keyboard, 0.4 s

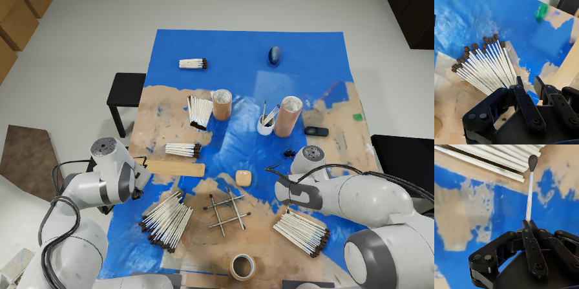R 308 1071 366, 1 100 -3, -99 1 15, 6. L -302 932 326, 1 100 0, -31 0 95, 25. Camera 1140, 0 87 49, 100 0 0

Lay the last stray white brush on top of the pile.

R> a57 s15 q5 x6 L> x1
